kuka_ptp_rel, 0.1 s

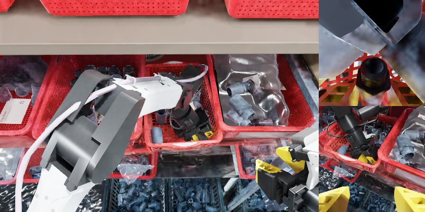R joints -35 33 23 -37 -51 -41, 216 -222 212, 80 39 -45, 45 -89 2, 47. L joints -36 144 105 -38 31 -52, 367 -137 19, -13 -53 -84, 26 -84 48, 28. Camera 52 -5 617, 58 -1 -81, -1 -100 0

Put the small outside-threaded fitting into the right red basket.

R: GRIP(46.9)
L: PTP_REL {A1 0.01, A2 0.00, A3 -0.08, A4 0.00, A5 -0.02, A6 0.01}
L: GRIP(0.0)
